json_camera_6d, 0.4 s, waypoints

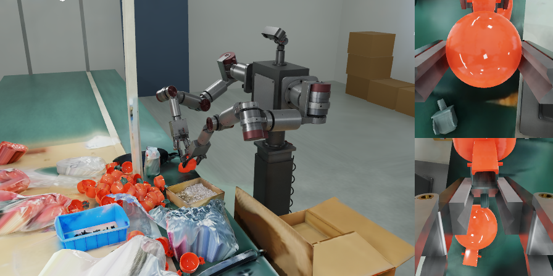R -113 105 1959, 20 98 -4, -88 17 -44, 21. L -84 131 1910, -29 55 78, 88 -16 44, 58. Camera 854, 0 -94 -34
{"right": {"position": [-0.113, 0.105, 1.959], "rotation": [0.425, -0.120, -0.897, -0.883, 0.166, -0.440], "gripper": 0.021}, "left": {"position": [-0.084, 0.131, 1.910], "rotation": [-0.369, -0.820, 0.438, 0.883, -0.162, 0.441], "gripper": 0.058}}

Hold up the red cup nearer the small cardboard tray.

{"right": {"position": [-0.111, 0.098, 1.953], "rotation": [0.423, -0.126, -0.898, -0.884, 0.163, -0.439], "gripper": 0.007}, "left": {"position": [-0.083, 0.130, 1.911], "rotation": [-0.369, -0.820, 0.438, 0.883, -0.162, 0.441], "gripper": 0.042}}
